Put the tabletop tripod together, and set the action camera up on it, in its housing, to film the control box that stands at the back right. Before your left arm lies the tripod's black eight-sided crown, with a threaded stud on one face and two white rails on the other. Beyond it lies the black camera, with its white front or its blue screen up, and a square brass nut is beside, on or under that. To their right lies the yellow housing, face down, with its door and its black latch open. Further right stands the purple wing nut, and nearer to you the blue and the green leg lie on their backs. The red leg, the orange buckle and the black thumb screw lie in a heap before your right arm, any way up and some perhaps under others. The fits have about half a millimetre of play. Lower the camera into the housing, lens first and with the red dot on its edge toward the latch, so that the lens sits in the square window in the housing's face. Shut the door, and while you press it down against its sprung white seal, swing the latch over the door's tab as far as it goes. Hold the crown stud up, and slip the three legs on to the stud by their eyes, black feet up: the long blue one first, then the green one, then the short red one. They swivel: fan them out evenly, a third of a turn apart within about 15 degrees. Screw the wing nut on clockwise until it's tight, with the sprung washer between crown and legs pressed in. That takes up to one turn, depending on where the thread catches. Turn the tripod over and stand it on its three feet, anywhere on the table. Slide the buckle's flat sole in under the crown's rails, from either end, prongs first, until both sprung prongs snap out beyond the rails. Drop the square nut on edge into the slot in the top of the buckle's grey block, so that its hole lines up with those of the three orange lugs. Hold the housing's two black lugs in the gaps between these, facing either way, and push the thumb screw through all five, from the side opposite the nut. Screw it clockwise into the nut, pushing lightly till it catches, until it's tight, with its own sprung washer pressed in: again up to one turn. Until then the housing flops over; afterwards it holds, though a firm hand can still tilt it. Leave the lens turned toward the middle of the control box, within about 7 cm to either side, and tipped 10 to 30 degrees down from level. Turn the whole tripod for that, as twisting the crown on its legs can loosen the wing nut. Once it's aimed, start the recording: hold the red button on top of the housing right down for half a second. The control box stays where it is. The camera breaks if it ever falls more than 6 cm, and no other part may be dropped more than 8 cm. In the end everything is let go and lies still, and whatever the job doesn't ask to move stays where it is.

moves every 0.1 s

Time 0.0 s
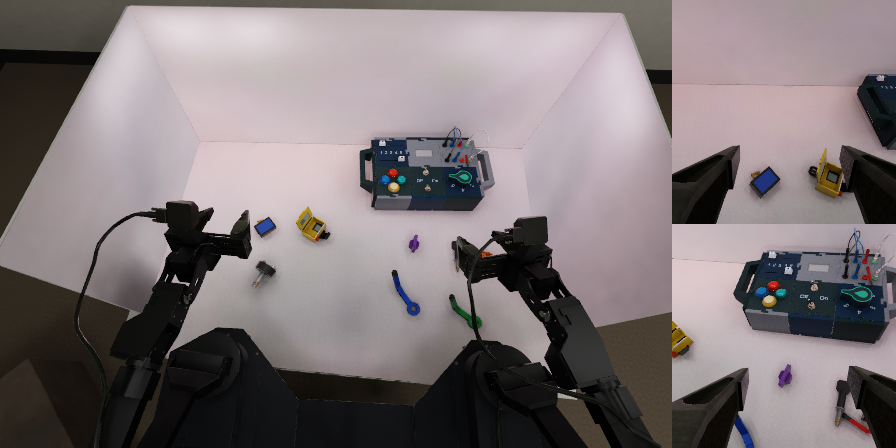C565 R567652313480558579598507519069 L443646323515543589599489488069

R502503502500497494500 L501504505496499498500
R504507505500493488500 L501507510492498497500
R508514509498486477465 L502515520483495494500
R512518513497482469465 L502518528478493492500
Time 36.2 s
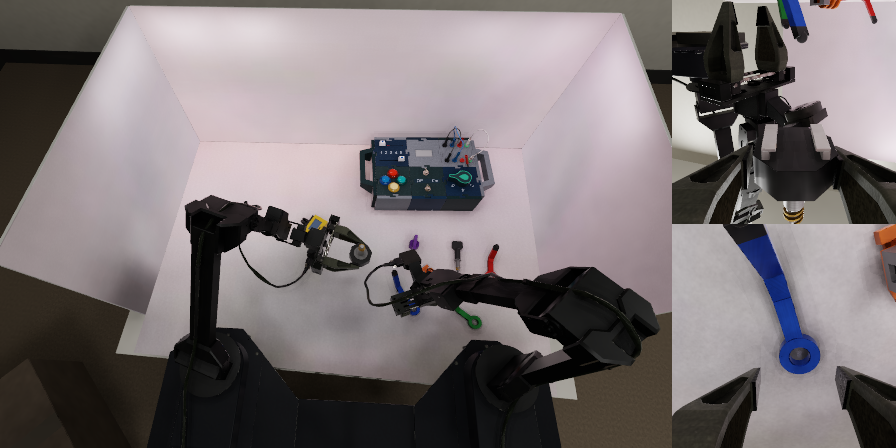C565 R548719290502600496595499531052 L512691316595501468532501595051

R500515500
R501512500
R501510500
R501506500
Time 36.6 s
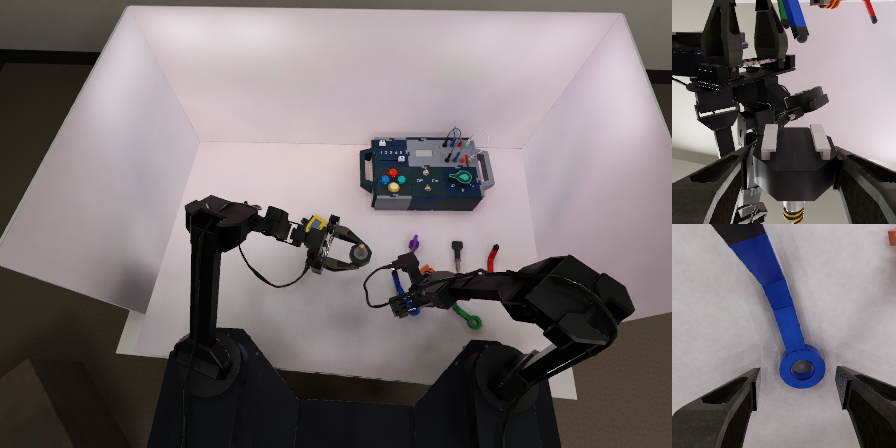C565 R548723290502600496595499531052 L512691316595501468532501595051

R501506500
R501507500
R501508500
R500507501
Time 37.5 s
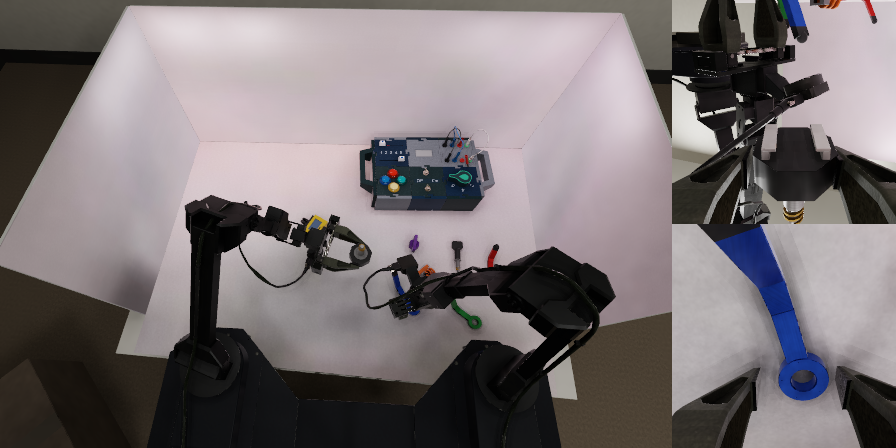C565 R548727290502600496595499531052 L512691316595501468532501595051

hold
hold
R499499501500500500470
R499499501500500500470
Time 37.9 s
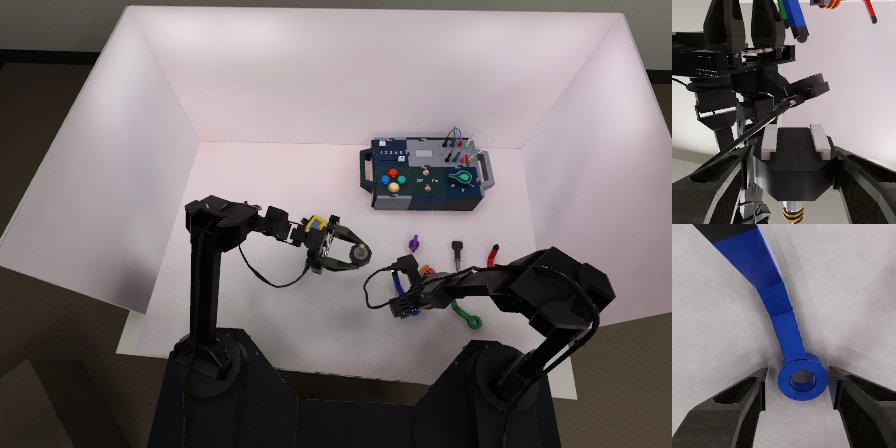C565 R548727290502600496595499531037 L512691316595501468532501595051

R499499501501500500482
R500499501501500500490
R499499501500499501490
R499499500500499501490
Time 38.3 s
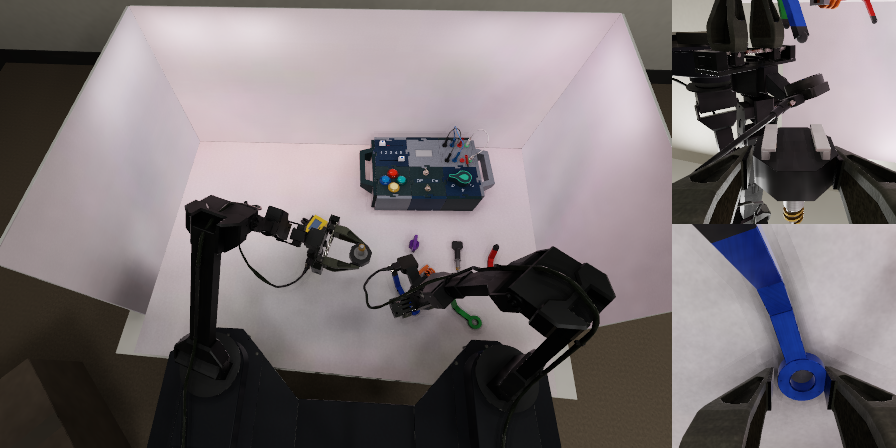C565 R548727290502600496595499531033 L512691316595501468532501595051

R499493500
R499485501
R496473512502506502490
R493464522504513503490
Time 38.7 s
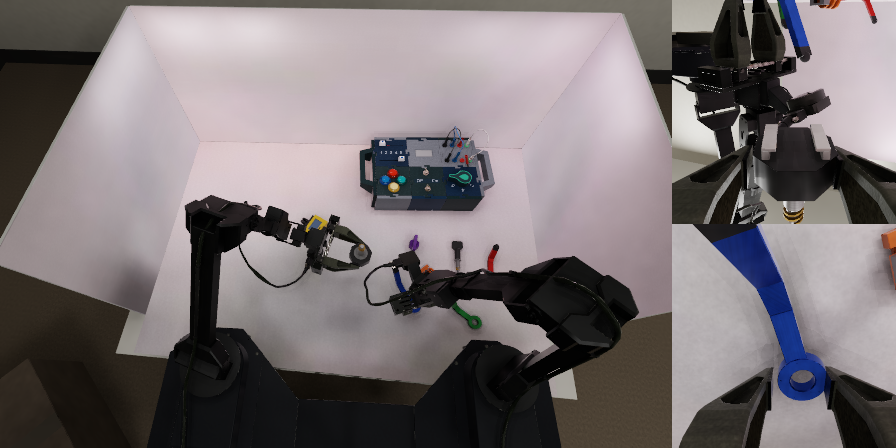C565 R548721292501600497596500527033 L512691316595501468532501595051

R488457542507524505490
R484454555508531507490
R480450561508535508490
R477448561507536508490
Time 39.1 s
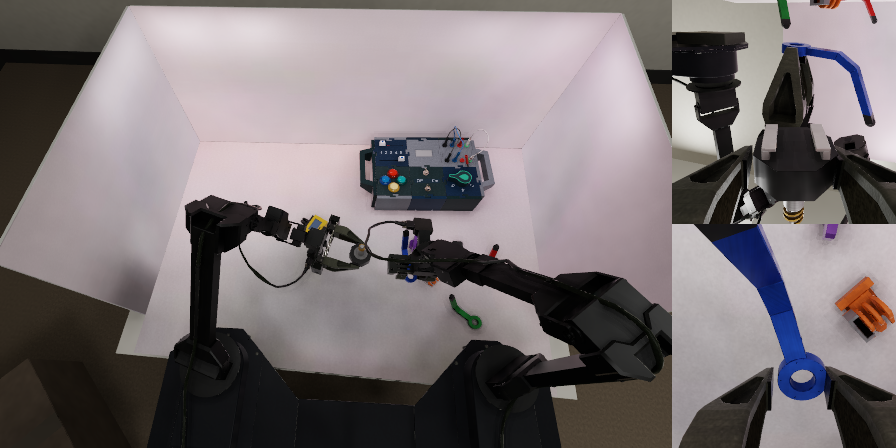C565 R543705310495600507599506488033 L512691316595501468532501595051

R472444556504537507490
R468441551502537507490
R460439539499538506490
R453439527496539506490
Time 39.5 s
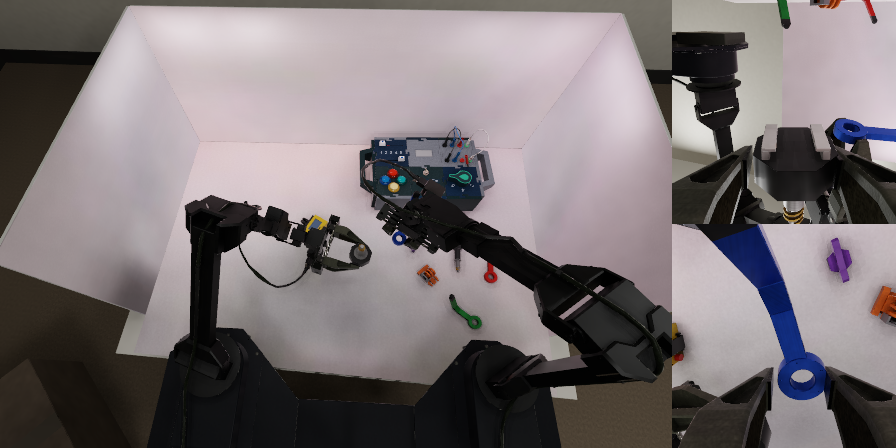C565 R533685327492599511579513440033 L512691316595501468532501595051

R446446502492536502490
R442451483490534499490
R450471471490525496490
R462489467491516495490
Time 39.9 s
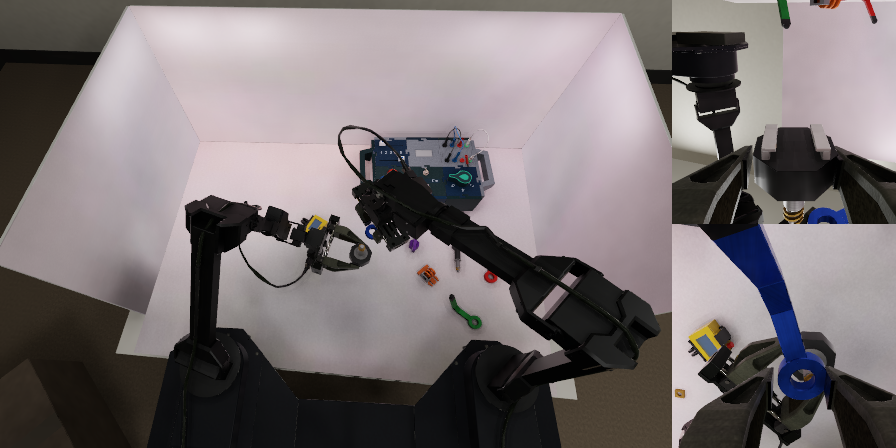C565 R515672322496600502548503412033 L512691316595501468532501595051

R479505479495508497490
R490513491498502499490
R496509499
R499506499
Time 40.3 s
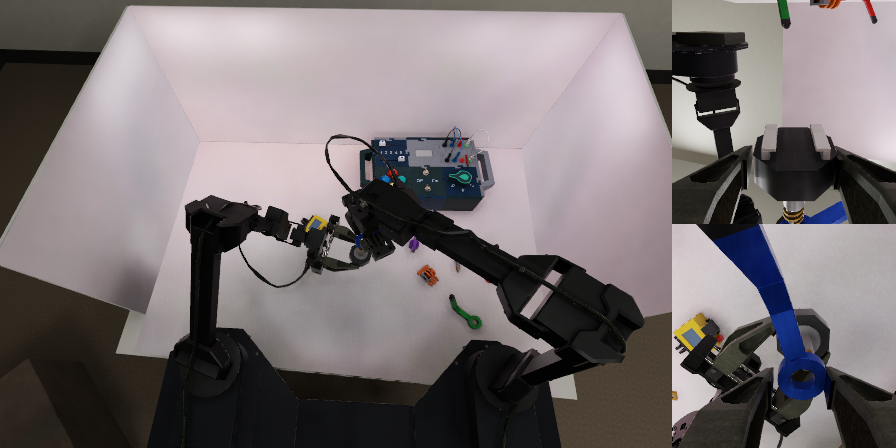C565 R511674318497600499544500410033 L512691316595501468532501595051

R499503498
R499502499
R500502499
R500502499
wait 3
R500501499
R500502497499500500490
R500504497
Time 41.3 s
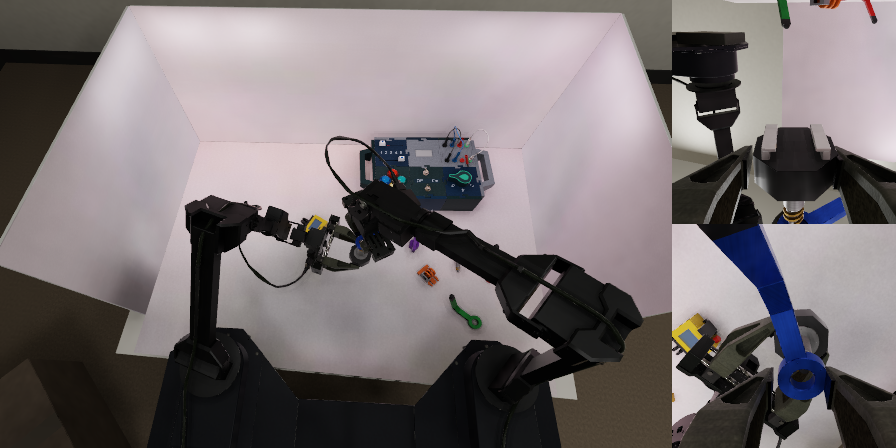C565 R511675318498600498544499410033 L512691316595501468532501595051

R500505496498500500490
R500505497
R500504499
R500503500
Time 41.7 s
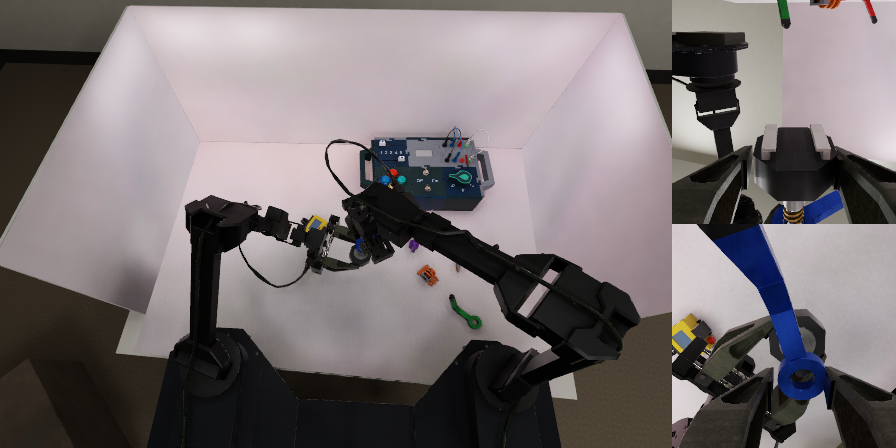C565 R511677317498600497544498410033 L512691316595501468532501595051

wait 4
R500501499
hold
R499502500
R499503500
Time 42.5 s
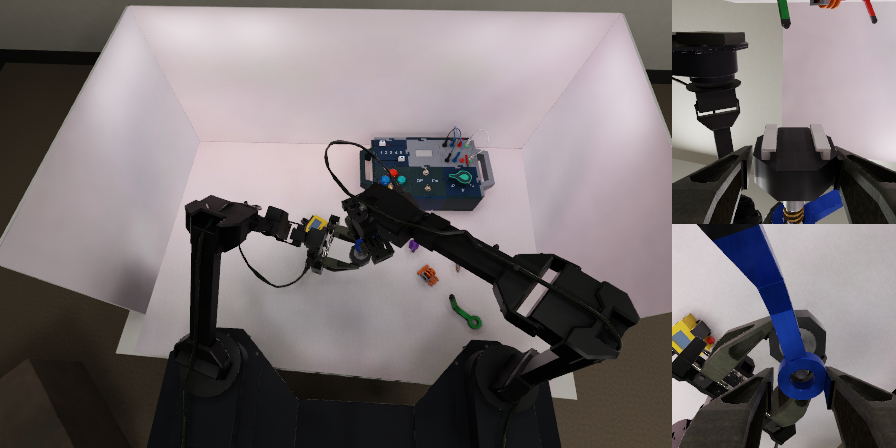C565 R511678317498600497544498410033 L512691316595501468532501595051

R499505500
R500506499
R500506499
R500505499
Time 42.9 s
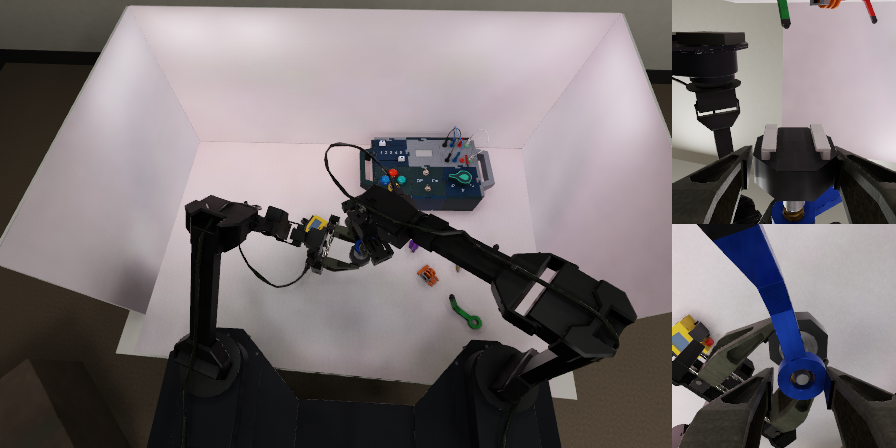C565 R511679317498600497544498410033 L512691316595501468532501595051

R499502500
R499502500
R500500499
R500500500
hold
R499502500
R499504500
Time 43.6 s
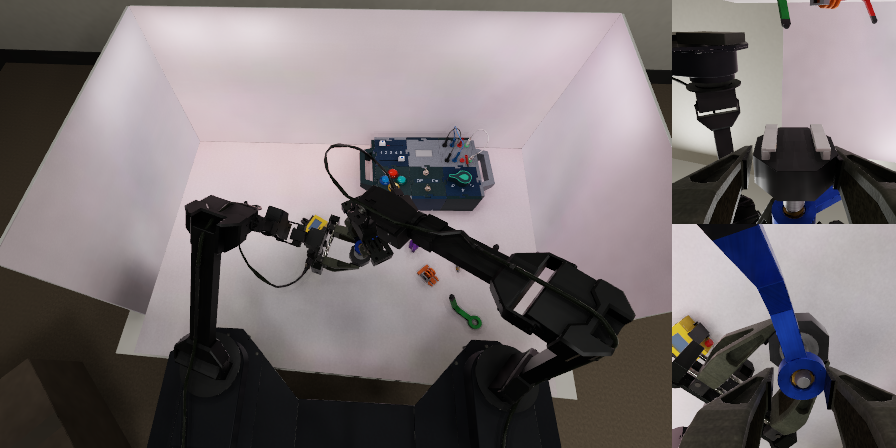C565 R511680317498600497544498410033 L512691316595501468532501595051

R500511500
R500515500
R500517499
R500517500
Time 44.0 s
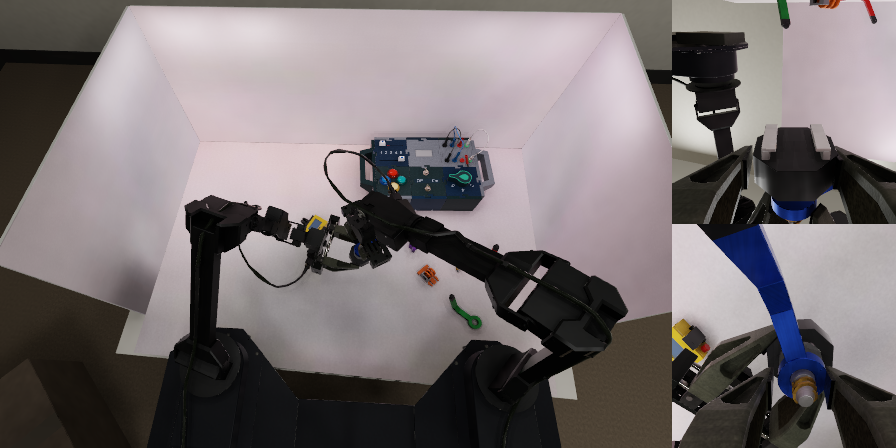C565 R511685317498600497544498410033 L512691316595501468532501595051

R500513500
R500509500
R499504500
hold
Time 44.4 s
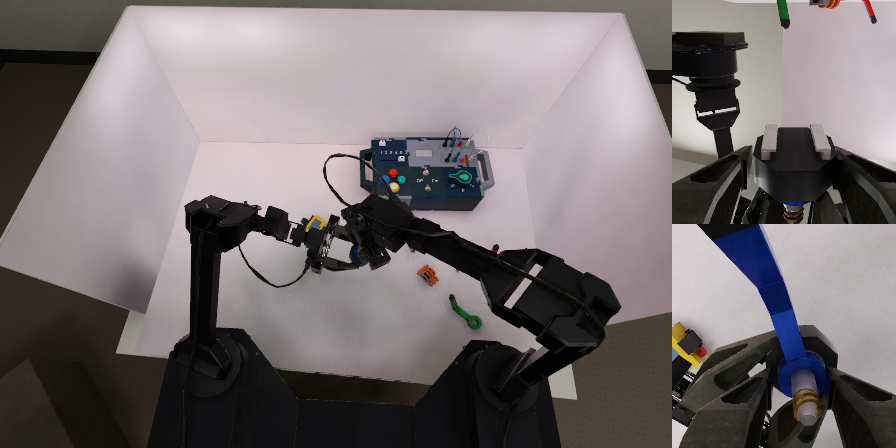C565 R511688317498600497544498410033 L512691316595501468532501595051

R500501500500500500514
R500501500501500500514
R500501500500500500510
hold
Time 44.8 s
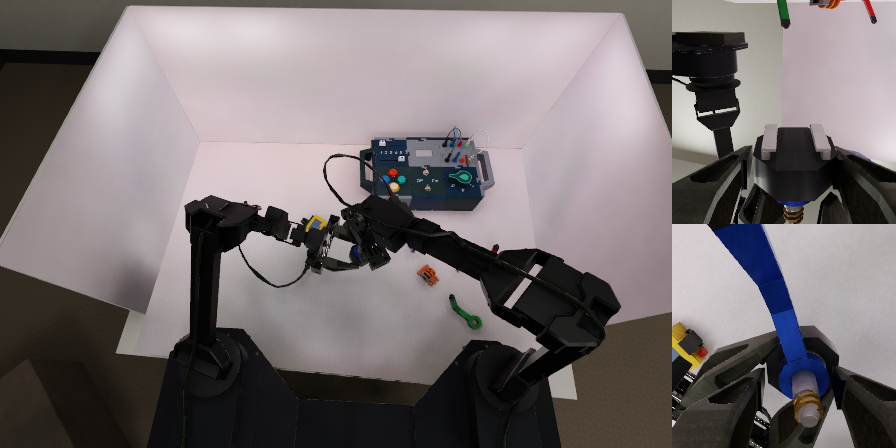C565 R511688317497600497544498410045 L512691316595501468532501595051

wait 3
R500492500
R500485500
R500469504502499501500
R499453509504498503500
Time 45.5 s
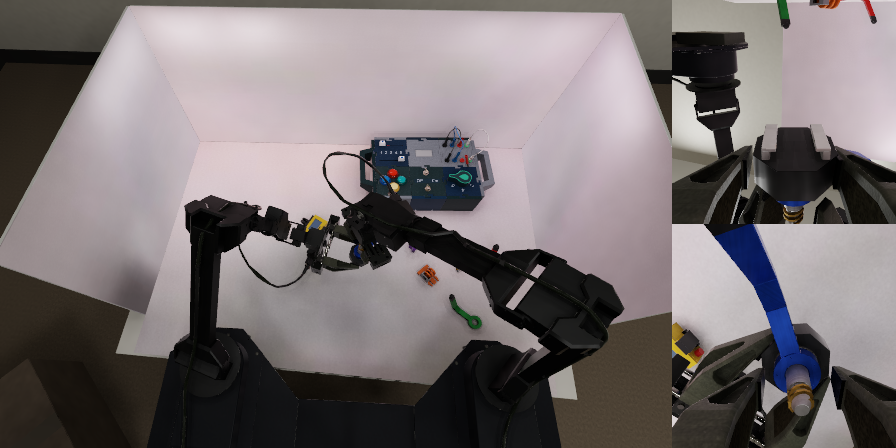C565 R512684316499600496545496411045 L512691316595501468532501595051

R507445523510491507507
R516444536514484510507
R533450545519478509500
R546456548521475507500
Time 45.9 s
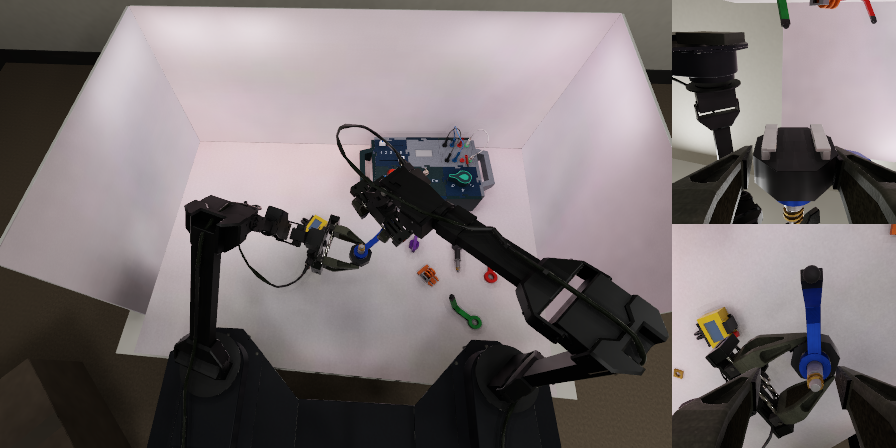C565 R519668327490599510565514425052 L512691316595501468532501595051

R559469538521473501500
R567481528519473496500
R570498513514473491500
R571509502511474488500
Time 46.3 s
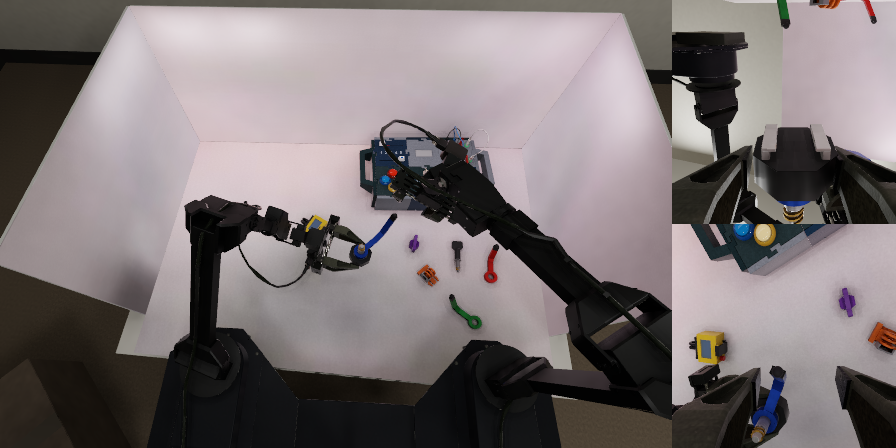C565 R542664334491596525589519458052 L512691316595501468532501595051

R567522489505476487500
R563529481502477487500
R557536473498479488500
R552539468495480488500
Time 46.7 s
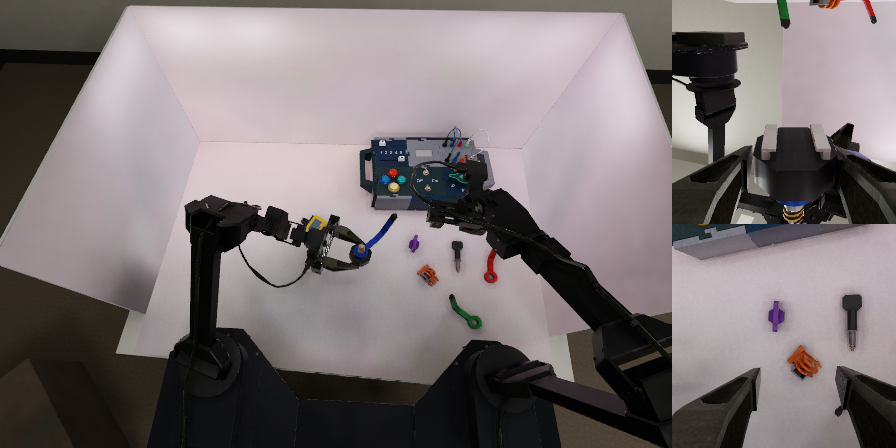C565 R564675326499597523599504487052 L512691316595501468532501595051

R546542463491482490500
R542544459489483491500
R537545454487484493500
R533545451485484494500
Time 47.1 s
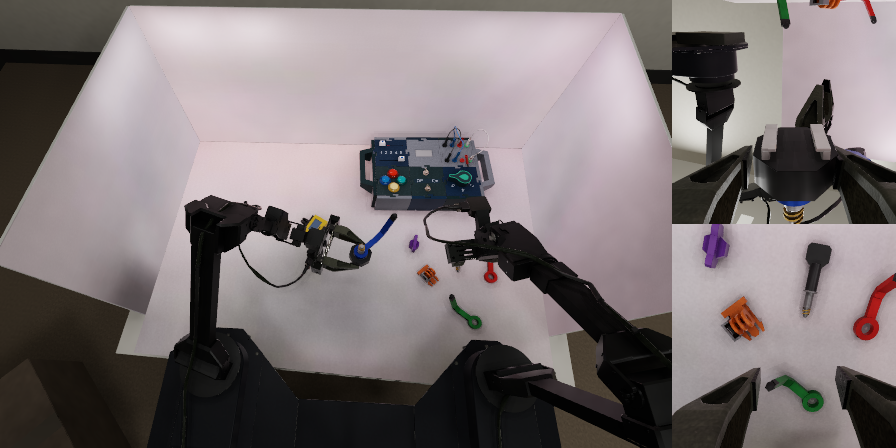C565 R577691310506599508599493512052 L512691316595501468532501595051

R528544447482485496500
R525545444480486497500
R520545445480489498500
R516544448481492499500
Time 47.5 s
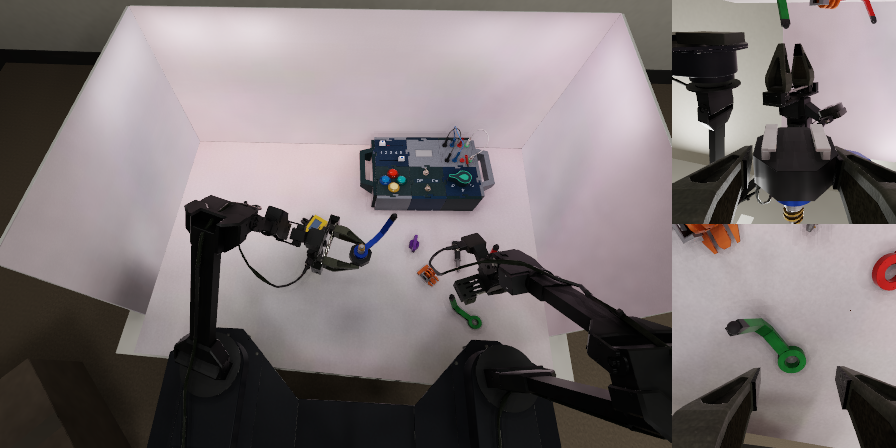C565 R585706292510599487595495530052 L512691316595501468532501595051

R510536463487495500500
R506528477493498501500
R503517488497500501500
R502508493
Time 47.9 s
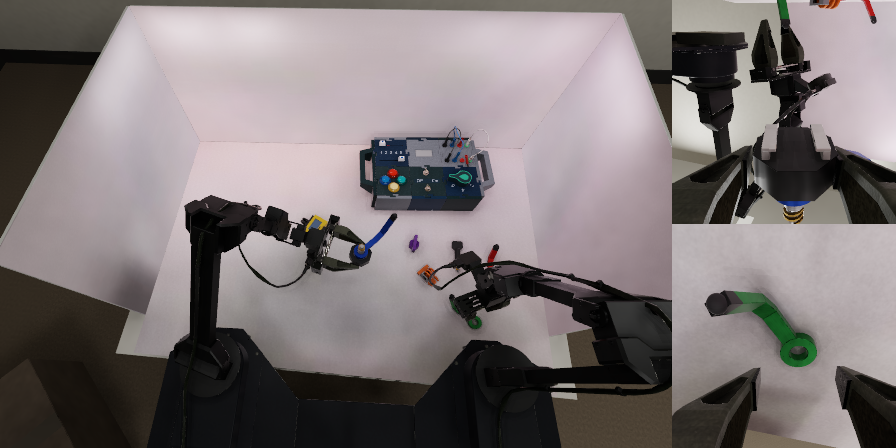C565 R586715285510597480594498534052 L512691316595501468532501595051

R502504495
R502502495
R501502495
R501502495
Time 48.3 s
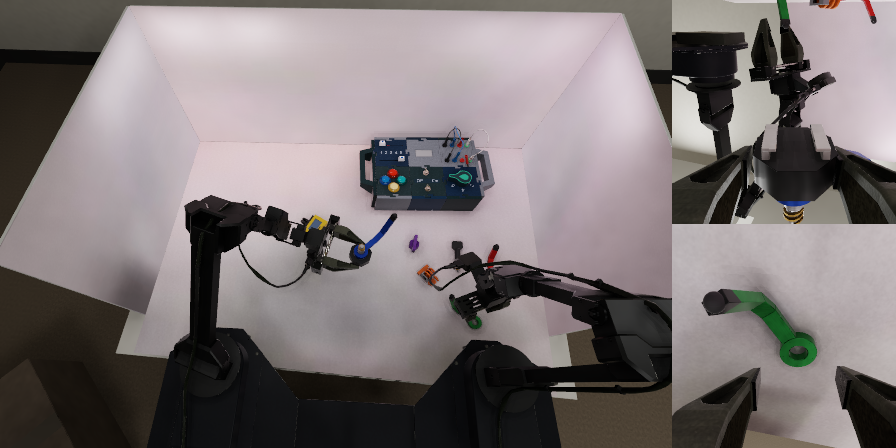C565 R587715285509597479594498534052 L512691316595501468532501595051

R501502497
hold
hold
hold
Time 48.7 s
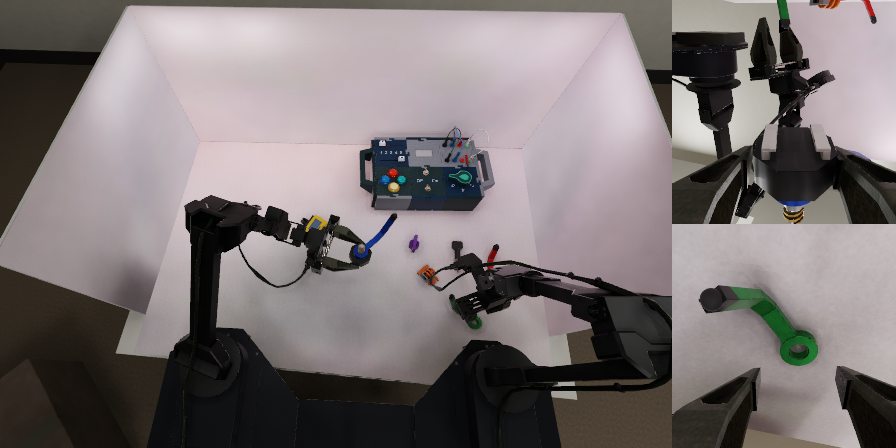C565 R587715284509597479594498533052 L512691316595501468532501595051

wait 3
R500505498
R501510497
R501515496
R502516496
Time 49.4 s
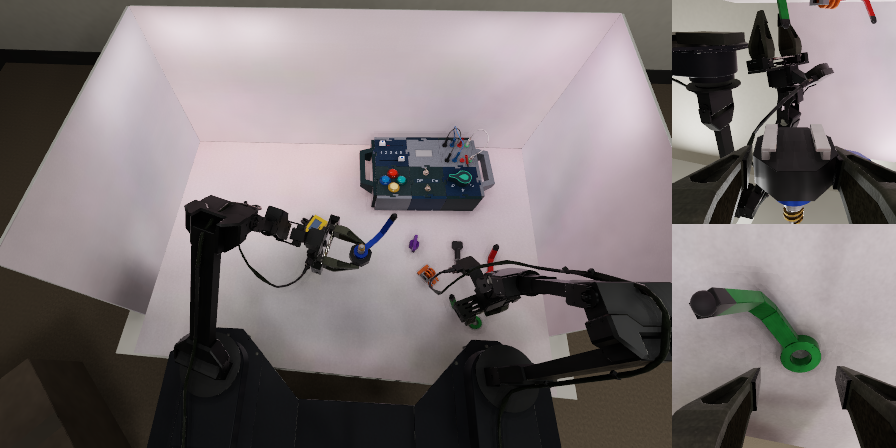C565 R587719283509597478594499534052 L512691316595501468532501595051

R502514497499500500500
R502511498
R501510498
R500506499
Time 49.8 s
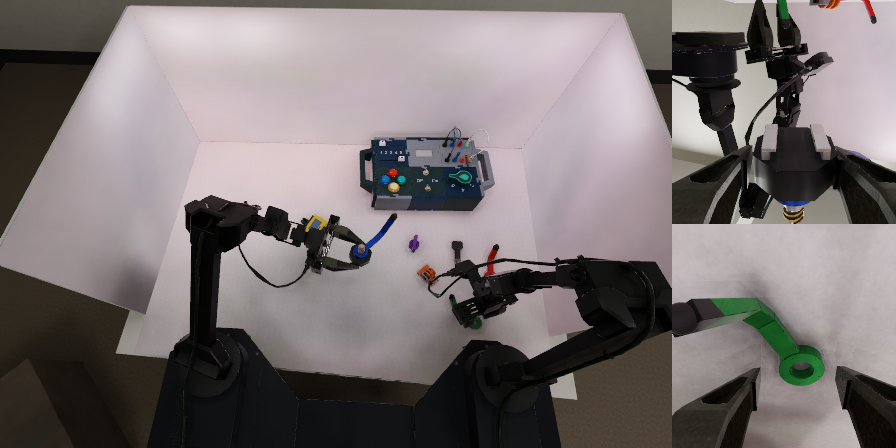C565 R587723282509597478594499535052 L512691316595501468532501595051

R500505499
R501506498
R501508498
R501507498
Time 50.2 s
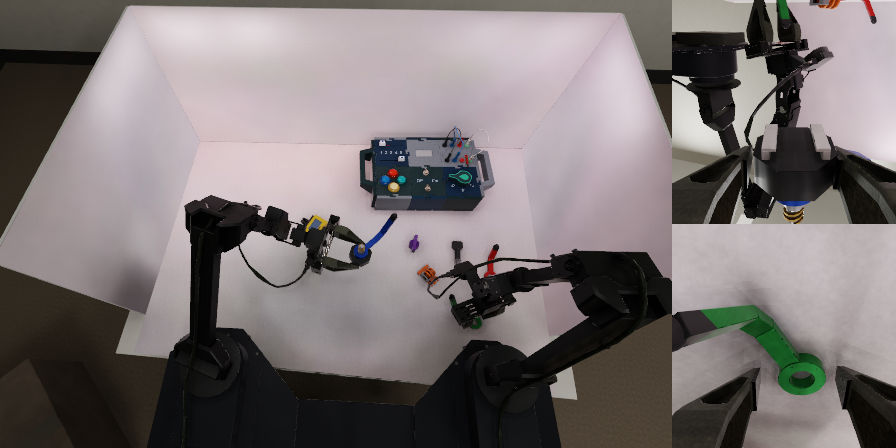C565 R588726282509597478594499535052 L512691316595501468532501595051

R501504499
hold
hold
hold
hold
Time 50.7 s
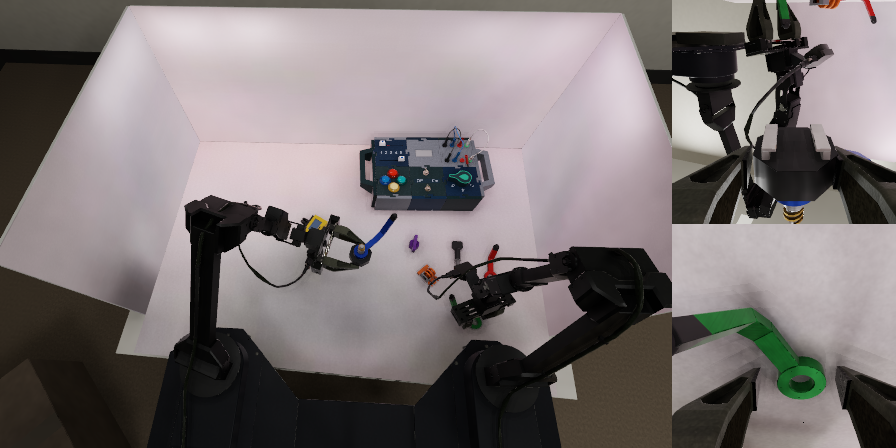C565 R588726282509597478594499535052 L512691316595501468532501595051

R500500499500500500470
R500500499500500500470
R499500500500500500482
R500500499500500500490
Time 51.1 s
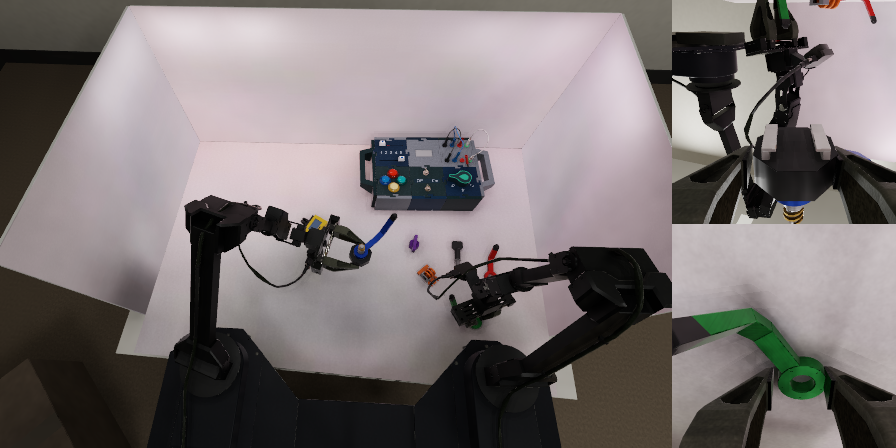C565 R588726282509597478594499535033 L512691316595501468532501595051

R500500499500500500490
R500500500500500500490
R500493500
R500487500
R498475507504499500490
R496466513507499500490
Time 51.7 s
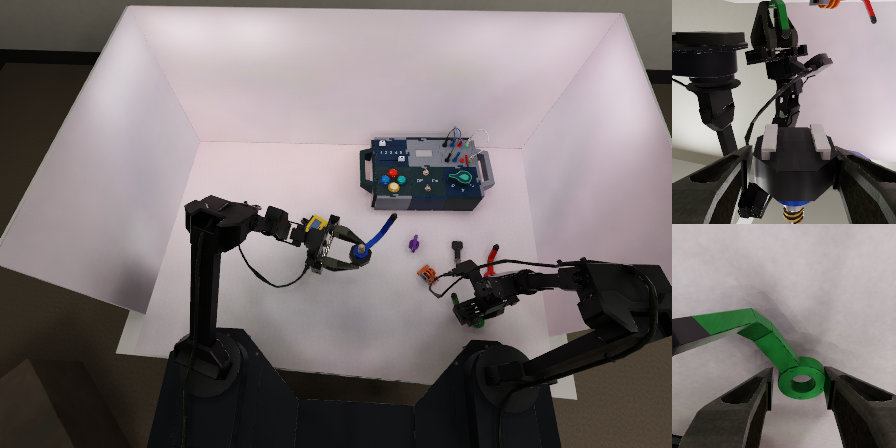C565 R588721283509597480594498534033 L512691316595501468532501595051

R491458527513498500490
R486455538517496500490
R479450548519495501490
R473446551518495502490
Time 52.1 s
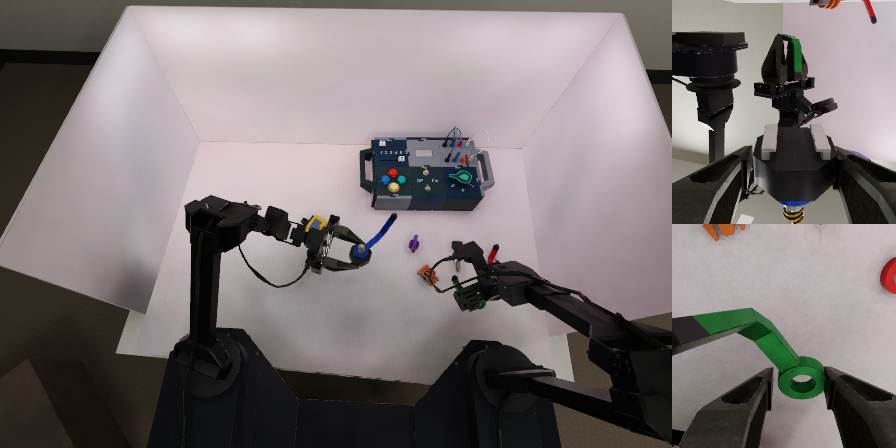C565 R584706294511599497593491536033 L512691316595501468532501595051

R467444549515495503490
R462443547512494504490
R456444541508494505490
R451445538506494505490
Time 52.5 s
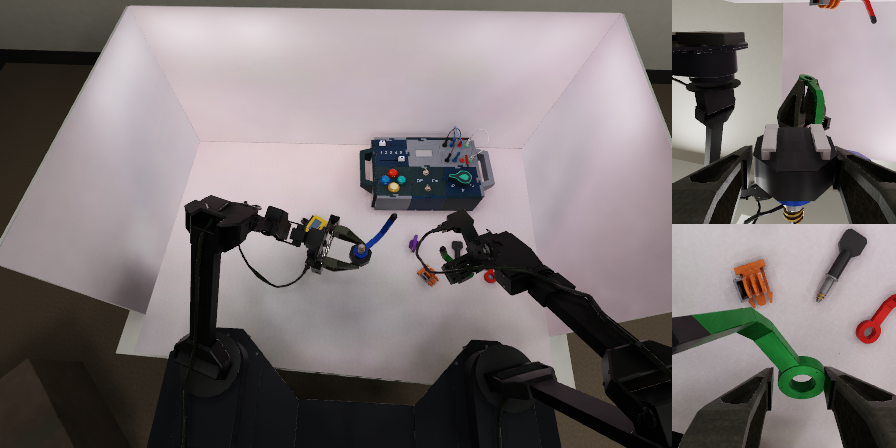C565 R572688308507599508591490541033 L512691316595501468532501595051

R444448532502493504490
R439451528498492503490
R433458522494491502490
R430463517492491501490
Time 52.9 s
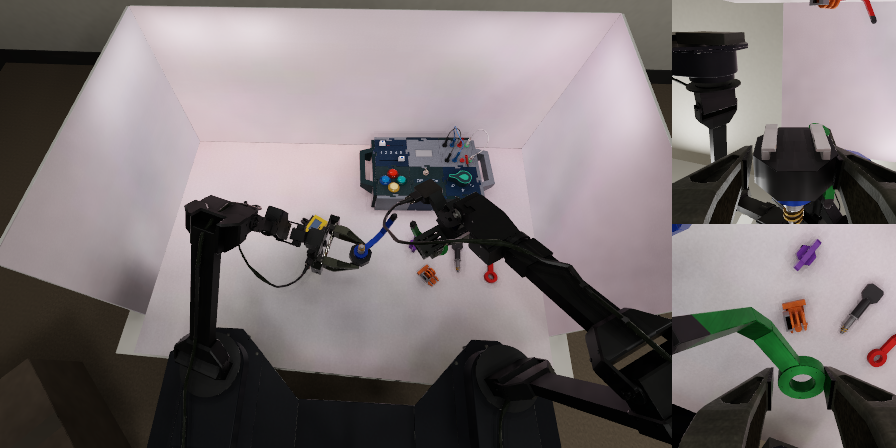C565 R552674316505600503587494549033 L512691316595501468532501595051

R426470512491490499490
R424475507490490498490
R422483502490490497490
R422488499490490497490
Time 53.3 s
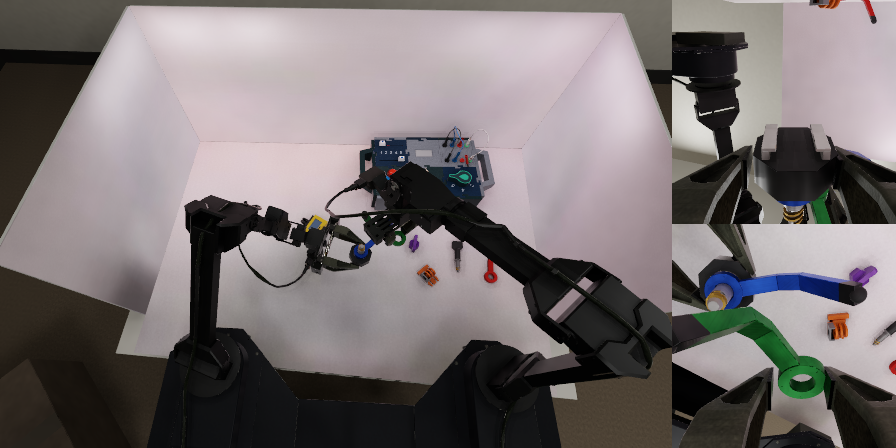C565 R527669318510599489581499558033 L512691316595501468532501595051

R436501497492491497490
R450511497494493498490
R471513500498497500490
R484510501
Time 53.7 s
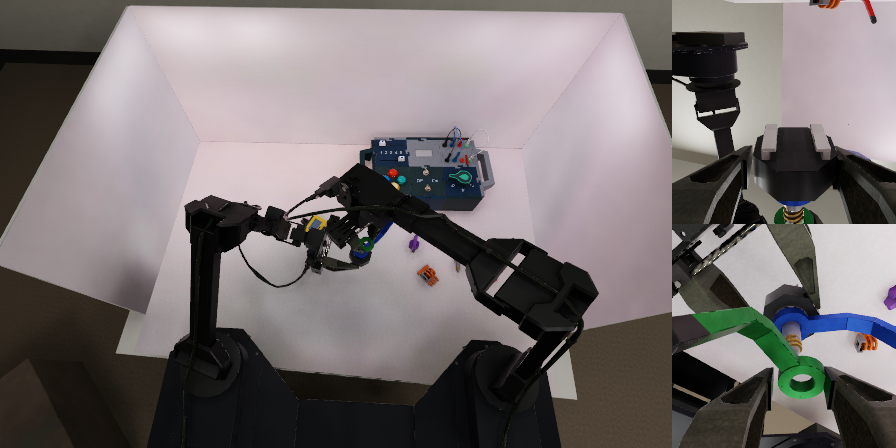C565 R513675317515597481577500564033 L512691316595501468532501595051

R490502503502499503490
R493497502502499503490
R495495501
R495494501
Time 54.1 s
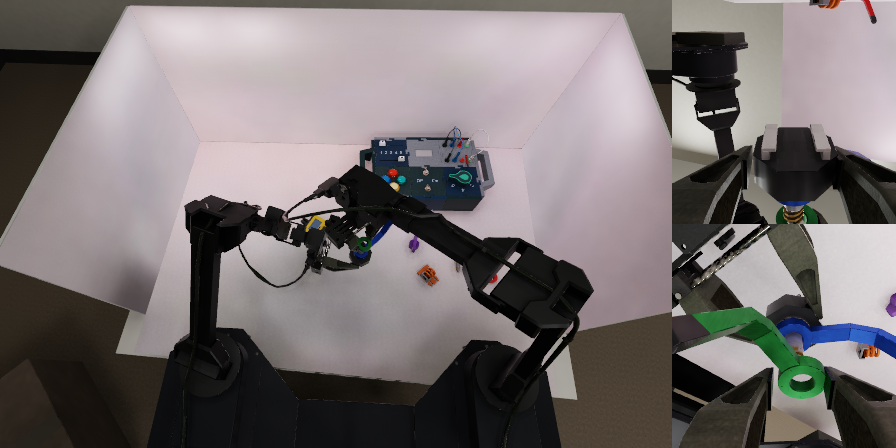C565 R512676318514597482577500564033 L512691316595501468532501595051

R496494500
R495494500
R496494500
R496494500
R497494501
R498494502
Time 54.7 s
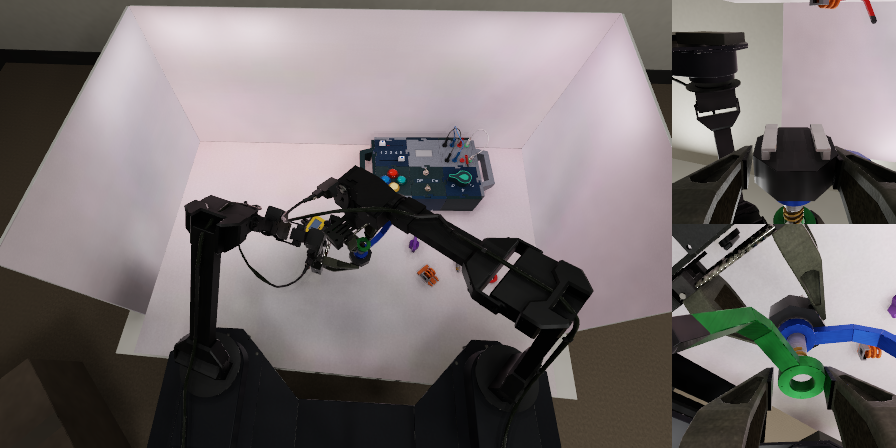C565 R512676318514597482577501564033 L512691316595501468532501595051

R498495501
R498496501
R500498501
hold
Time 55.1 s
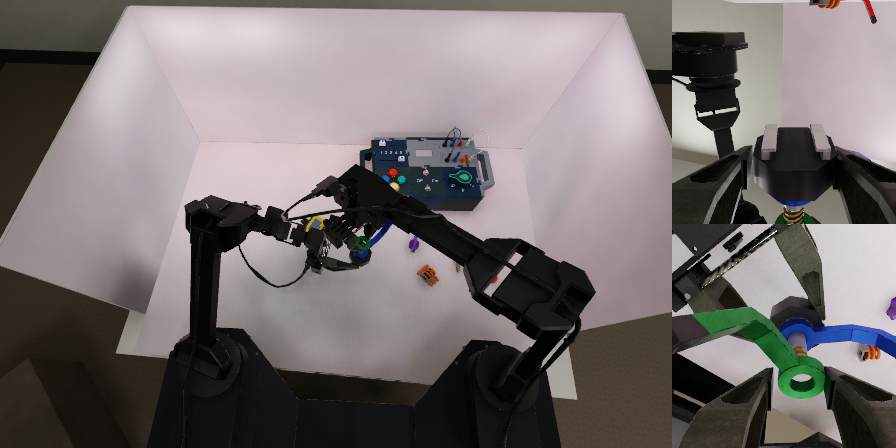C565 R511675318513598483577501564033 L512691316595501468532501595051

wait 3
R500501500
R500502500500501500490
R500504499
R501507498500502500490
R502508498
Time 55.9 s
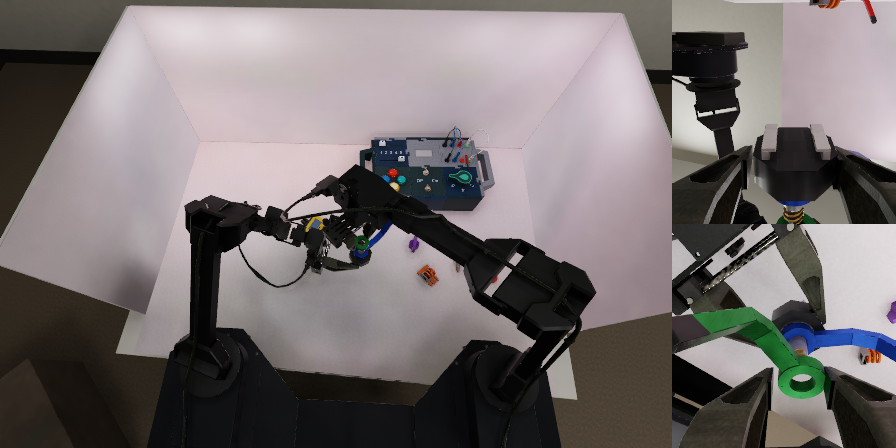C565 R511675318512598484577501564033 L512691316595501468532501595051

R503508497
R503506497
R503505497
R503505497
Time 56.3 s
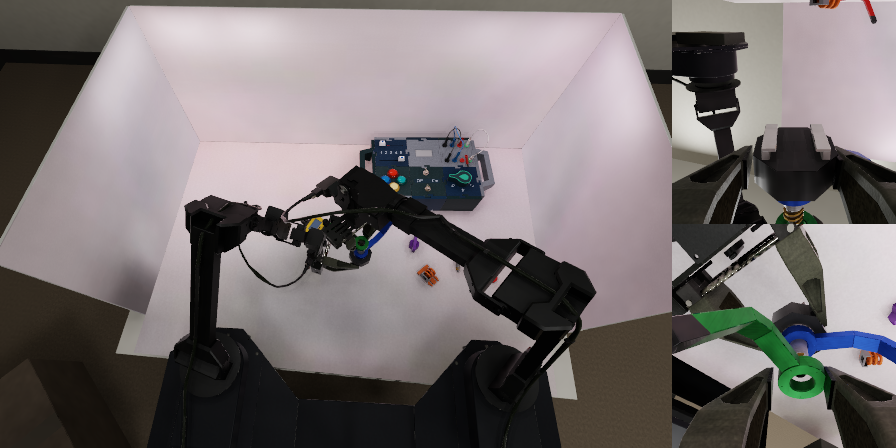C565 R511676318511598484577501564033 L512691316595501468532501595051

R503504497
R503504497
R502503498
R501502499
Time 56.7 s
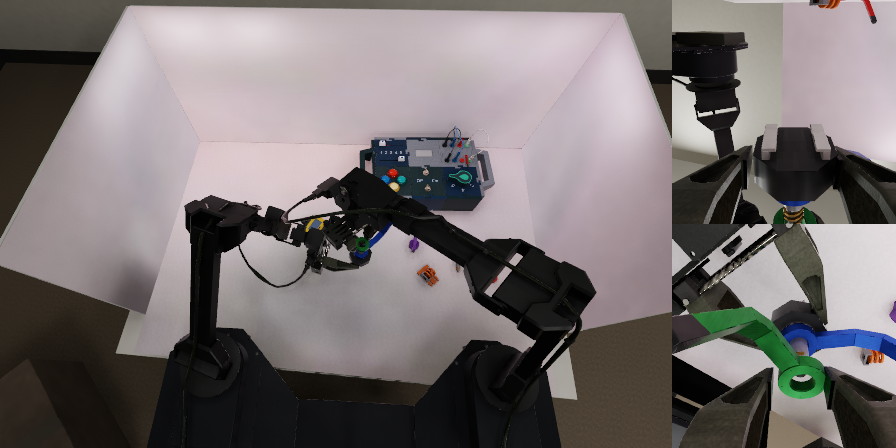C565 R511677318512598484578501563033 L512691316595501468532501595051

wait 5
R501501500
R501503500
R501504500
R500505500
R500506500
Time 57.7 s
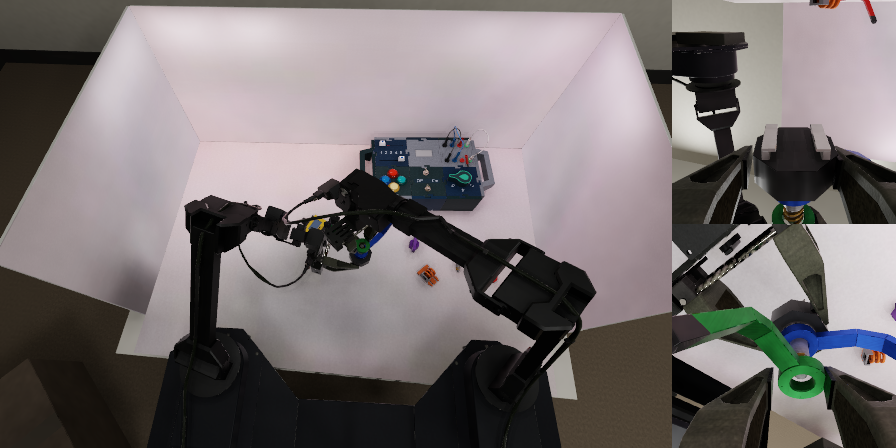C565 R511678317512598483578501563033 L512691316595501468532501595051

R501507500
R500507501
R500506501
R500505501
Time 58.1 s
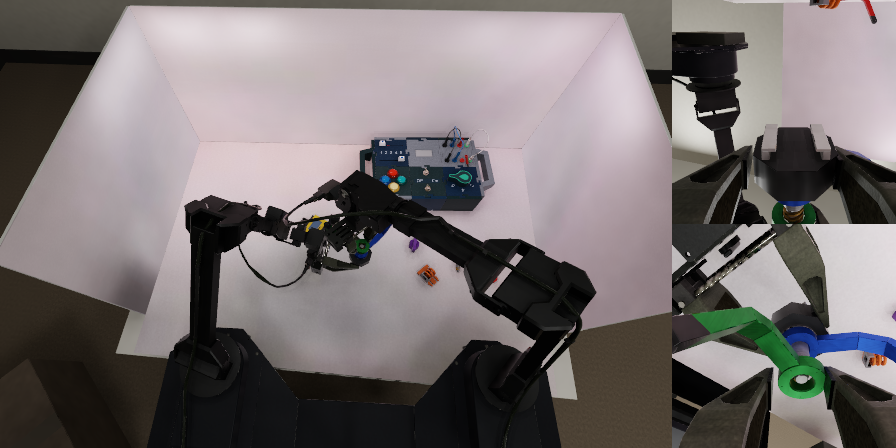C565 R511678317511598484578501563033 L512691316595501468532501595051

R501505500
R500505500
R501504500
R501503500
hold
